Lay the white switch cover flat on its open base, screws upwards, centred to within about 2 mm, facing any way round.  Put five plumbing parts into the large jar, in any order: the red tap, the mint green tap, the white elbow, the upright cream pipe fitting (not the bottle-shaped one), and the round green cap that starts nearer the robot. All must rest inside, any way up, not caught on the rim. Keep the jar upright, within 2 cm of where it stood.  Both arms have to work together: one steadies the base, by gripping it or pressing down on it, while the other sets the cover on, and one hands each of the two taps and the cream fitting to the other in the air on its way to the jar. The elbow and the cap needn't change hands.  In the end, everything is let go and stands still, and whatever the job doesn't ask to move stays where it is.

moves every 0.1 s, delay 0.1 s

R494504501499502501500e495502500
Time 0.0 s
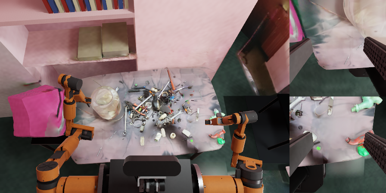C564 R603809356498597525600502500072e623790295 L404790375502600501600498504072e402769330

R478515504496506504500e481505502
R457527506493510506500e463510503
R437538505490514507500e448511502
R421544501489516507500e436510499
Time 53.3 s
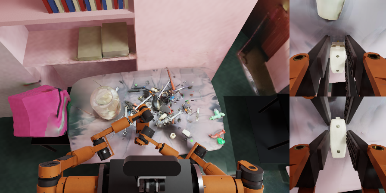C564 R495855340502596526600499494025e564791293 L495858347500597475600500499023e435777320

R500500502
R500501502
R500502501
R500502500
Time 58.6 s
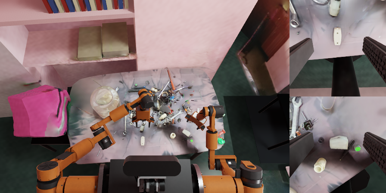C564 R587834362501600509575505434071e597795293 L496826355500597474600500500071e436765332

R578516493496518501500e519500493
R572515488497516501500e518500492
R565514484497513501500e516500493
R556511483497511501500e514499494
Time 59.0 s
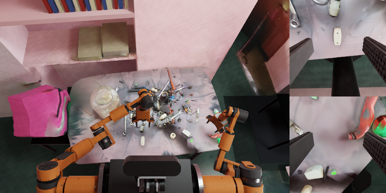C564 R618841358501600504557502418071e604795290 L496826355500597474600500500071e436765332

R545508484497510501500e512499496
R531506488498507500500e509499496
R518504493499504500500e505500497
R507501497e501500498
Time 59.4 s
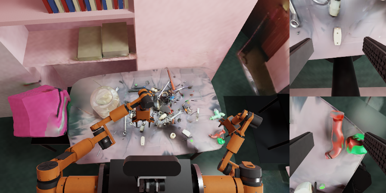C564 R633844353501600500548500412071e609795289 L496826355500597474600500500071e436765332

hold
hold
hold
hold
R498505501500500500477
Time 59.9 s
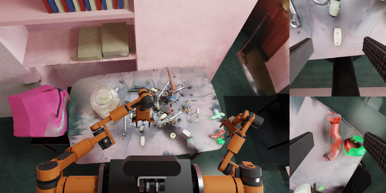C564 R633844353501600500548500412071e609795288 L496826355500597474600500500071e436765332

R496509503500501500477
R496510503500501500484
R496509503
R498510502
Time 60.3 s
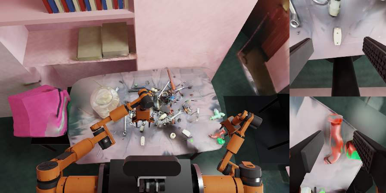C564 R633847354501600500547500412045e608795288 L496826355500597474600500500071e436765332

R499510501500501500500
R500510500
R500511500
R499511500
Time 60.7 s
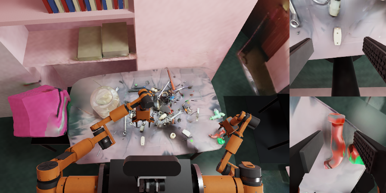C564 R632852354501600500547500412046e607796287 L496826355500597474600500500071e436765332

R499510500
R500511500
R500511500
R500506500500500500460
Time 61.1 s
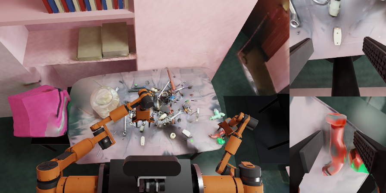C564 R632857354502600500547499412046e606796286 L496826355500597474600500500071e436765332

R500501500500500500460
R500500500500500500465
R500500500500500500470
R500500500500500500470
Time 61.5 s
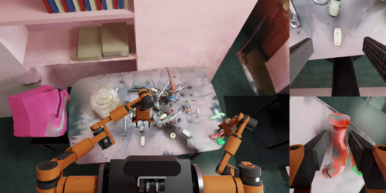C564 R632857354502600500547500412031e606796285 L496826355500597474600500500071e436765332

R500500500500500500470
R501493500
R502486500
R502474501
R501465501
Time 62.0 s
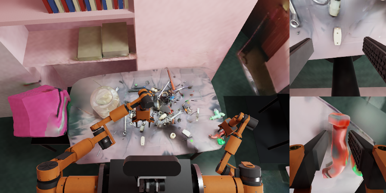C564 R632854354501600499547499411031e606796287 L496826355500597474600500500071e436765332

R500459500
R500455500
R501474501
R500494500
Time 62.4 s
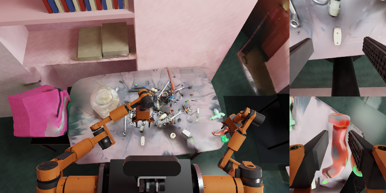C564 R632837354501600500546500411031e609794292 L496826355500597474600500500071e436765332

hold
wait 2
R496499504501498500490e499500500
R486496516504491502490e498499504
R472492531507482503490e496497510
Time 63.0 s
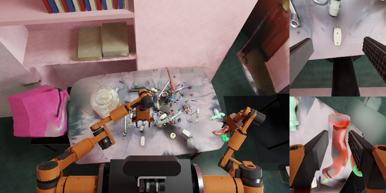C564 R631835356501600501549501413031e609793294 L496826355500597474600500500071e436765332

R458486543510474504490e494495515
R444480551513466506490e493494519
R431473555516461506490e492492522
R420466554518458506490e491490524
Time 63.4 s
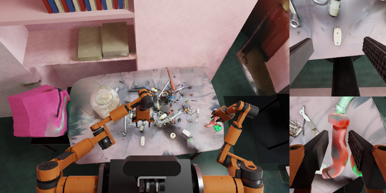C564 R611829374490598516581517445031e607791300 L496826355500597474600500500071e436765332

R410460549520455506490e491488526
R404455541522453505490e490487526
R401451530523452505490e490485527
R403449518522454505490e491484527
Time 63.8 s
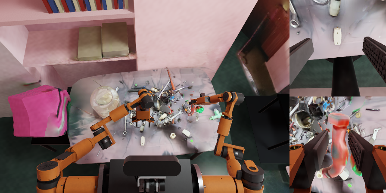C564 R565809395461587529591531529031e603785312 L496826355500597474600500500071e436765332

R407449507522456505490e491483526
R414451498522459505490e492483524
R424456490520463504490e493484522
R435461485518468504490e493484519
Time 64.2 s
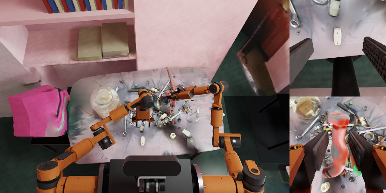C564 R528788395438575523552516584031e599778322 L496826355500597474600500500071e436765332

R446467483515473504490e495486516
R459474484512478504490e496488513
R472481487509485503490e497491509
R485490493505492501490e498495505
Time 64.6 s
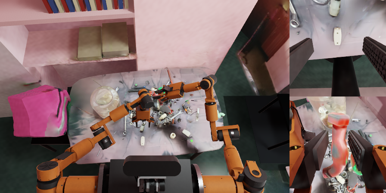C564 R509777388428567514520501598031e597774328 L496826355500597474600500500071e436765332

R494496498501497500490e498497503
R499498500
hold
hold
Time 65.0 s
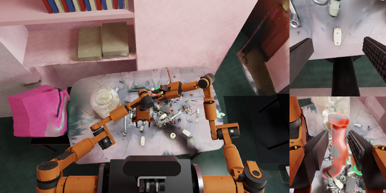C564 R508776388427567513517500598031e597772329 L496826355500597474600500500071e435764333

hold
L498489508500502497500e494495506
L492460527502505491500e481482519
L486424546505509484500e467464533
L481395553508514479500e458449539
L477382548512516479500e456442536
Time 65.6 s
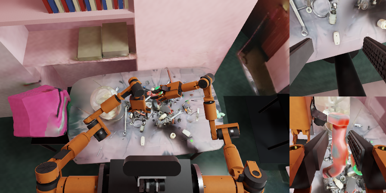C564 R508775388427567513517500598031e597772329 L491797370518596479596478484071e424752342

L479394532512514482500e462448526
L485430517509509489500e475466514
L493472506504504496500e490486505
L499495501
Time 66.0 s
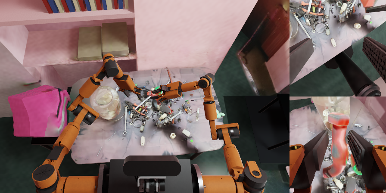C564 R508775388427567513517500598031e597772329 L485765379533594488587465466071e413737350

hold
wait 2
L512501504498497493500e500509497
L535501515494489479500e502527489
L546499527491483470500e504539483
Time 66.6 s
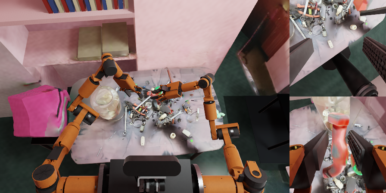C564 R508775388427567513517500598031e597772329 L489765381542590487585456471071e413738349

L532499525493486476500e503531485
L512500511497494490500e501514493
L502501502
hold
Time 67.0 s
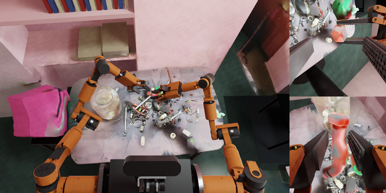C564 R508775388427567513517500598031e597772329 L500765388566575489573433487071e414749345

hold
hold
L504504500500500500483
L508508500500500500483
L509508500500500500487
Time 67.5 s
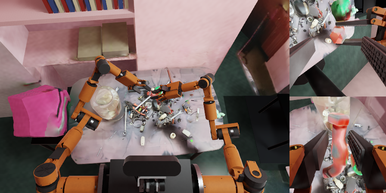C564 R508775388427567513517500598031e597772329 L501766389566574489573433487053e414749345

L509509500
L509508500e496500501
L508508500e494498502
L503505501500500500460
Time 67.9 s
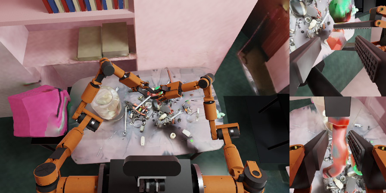C564 R508775388427567513517500598031e596772329 L505770389566574489573433487051e415750344

Re495502498 L501501500500500500460
Re495502497 L500500500500500500460
L500500500500500500469
L500500500500500500469
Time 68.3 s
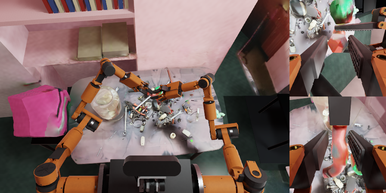C564 R508775388427567513517500599031e596772329 L505771389566574489573433487032e414750344

L500500500500500500469
R499500500500500501514
R500501500500500500514
R500500500500500500513
R500500500500500500506
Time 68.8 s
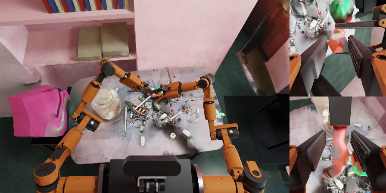C564 R508776388427567513517500599042e595773329 L505771389566574489573433487032e414750344

hold
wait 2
R505489499 L500493500
R509479499 L500486500
R515466498 L500478500
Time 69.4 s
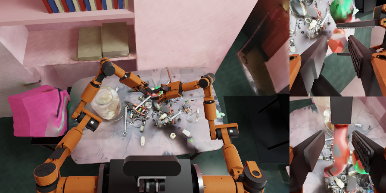C564 R509772387427567512517501599042e596770331 L505768389566575489573433487032e414748345

R519457497 L500473500
R520453498501500500531 L500470500e495478510
R520452497501500500531 L500470500e494477510
R511472499501500500521e496485511 L499483501
